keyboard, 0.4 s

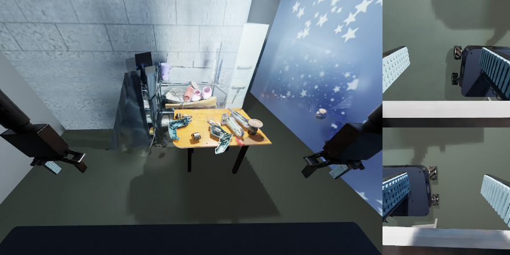R 433 402 225, -1 100 -3, 100 1 -3, 84. L -434 442 258, 3 100 -1, 100 -3 5, 84. Base. Camera 673, 1 65 76, 100 -1 0

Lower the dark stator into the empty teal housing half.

B 20 -3 1.3
